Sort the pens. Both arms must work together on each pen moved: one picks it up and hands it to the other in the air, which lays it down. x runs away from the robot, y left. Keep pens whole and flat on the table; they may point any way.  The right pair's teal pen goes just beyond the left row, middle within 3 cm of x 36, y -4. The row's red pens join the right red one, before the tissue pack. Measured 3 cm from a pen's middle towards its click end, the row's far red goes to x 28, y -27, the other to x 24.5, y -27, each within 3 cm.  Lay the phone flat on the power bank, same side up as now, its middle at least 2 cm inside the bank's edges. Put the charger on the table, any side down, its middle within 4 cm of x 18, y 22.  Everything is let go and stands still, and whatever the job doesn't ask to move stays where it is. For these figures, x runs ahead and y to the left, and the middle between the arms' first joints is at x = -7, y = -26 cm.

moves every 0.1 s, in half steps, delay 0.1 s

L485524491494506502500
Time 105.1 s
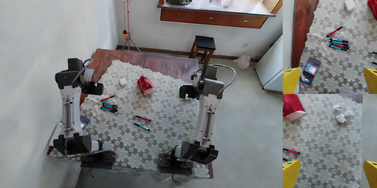C556 R573666364505588548600497495094 L435669368502589545600501494094

L469550483488512503500
L463562479486516504500
L465558480489522505500
L468556481491526504500
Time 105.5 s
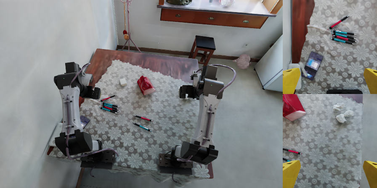C556 R573666364505588548600497495094 L429678364501594535600502493094

L468552481493526503500
L466554482493528503500
L466558482492528501500
L466558482490528502500
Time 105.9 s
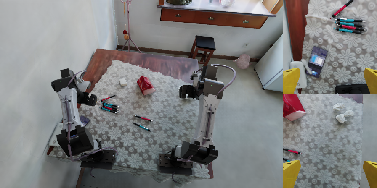C556 R573666364505588548600497495094 L422689360502596527599502484094

L465562484488528503500
L463568485488528503500
L463566483488526503500
L459568480486526504500
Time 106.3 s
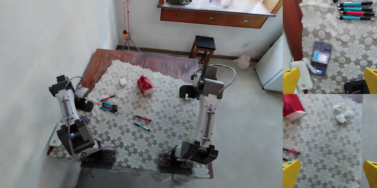C556 R573666364505588548600497495094 L416699357504598518596501474094

L457568479484526504500
L456568477484524504500
L456570477485524506500
L458568477485524506500
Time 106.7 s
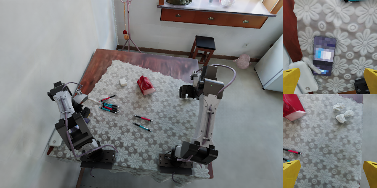C556 R573666364505588548600497495094 L409711353504599509593499464094

L460566478485522506500
L471546484489516505500
L480540489493512503500
L484538494494510502500
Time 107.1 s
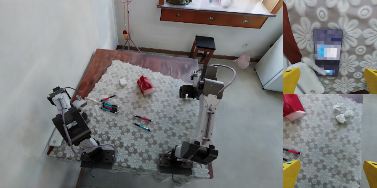C556 R573666364505588548600497495094 L404720351503600502590499457094

L488540492496508502500
L490536491496506502500
L491528493
L491524495498504501500
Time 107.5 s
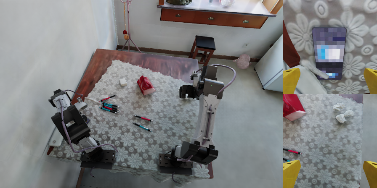C556 R573666364505588548600497495094 L402726350501600500589499454094

L494522496
L494522496497504499500
L492522497
L492520497
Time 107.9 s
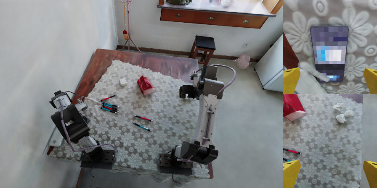C556 R573666364505588548600497495094 L401729350501600499588498453094

L494514496
L497508497
L497506499
L496506500
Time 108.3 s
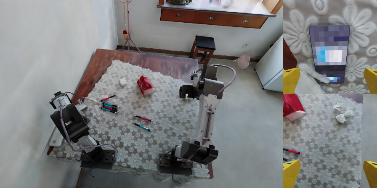C556 R573666364505588548600497495094 L401730349502600499588498452094

L496506500
L496506500
L496506500
L497506499
L497504499
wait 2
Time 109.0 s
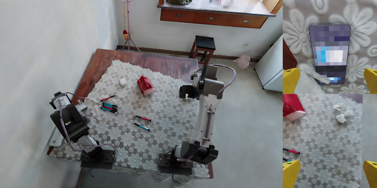C556 R573666364505588548600497495094 L401731349502600499588498452094

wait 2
L498518501
L497538499499500503500
L502532495
L504532490
L500528496
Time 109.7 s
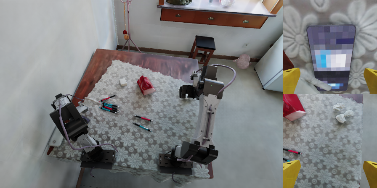C556 R573666364505588548600497495094 L400735349501600499588499452094

L500532496
L502522495
L502516495
L501514497
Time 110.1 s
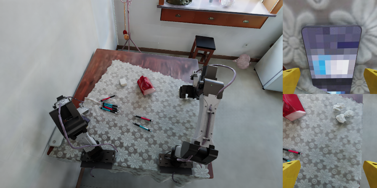C556 R573666364505588548600497495094 L400740349501600498588499452094

L501518497
L501520497
L500518496
L500516496498500501500
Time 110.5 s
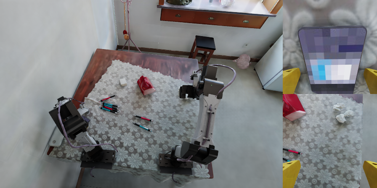C556 R573666364505588548600497495094 L400743349500600499588499452094

L500510496
L501506497
L503506497
L503506497
L503504497
L503504497
L503506497
L503504497
L503506497500500500460
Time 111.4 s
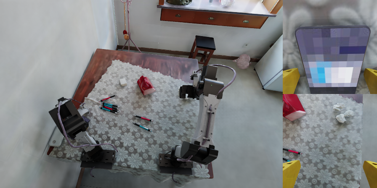C556 R573666364505588548600497495094 L400744349500600499588499452094

L503506497500500500460
L507504495497500499460
L507504495497500499460
L507504495497500499460
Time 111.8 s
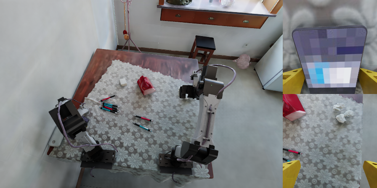C556 R573666364505588548600497495094 L399744349499600499588500452077

L507504495
L507504495
L505504496
L504504494
L504504494
L505504496
L505504496
L505504496
L523490499500494504490
L539476501501488508490
L534446499504480516490
L512414502510474524490
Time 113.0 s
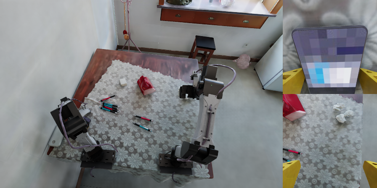C556 R573666364505588548600497495094 L403743348498600498588500453077

L468404492517466534490
L438412483518464538490
L420442471515466535490
L412466461511468530490
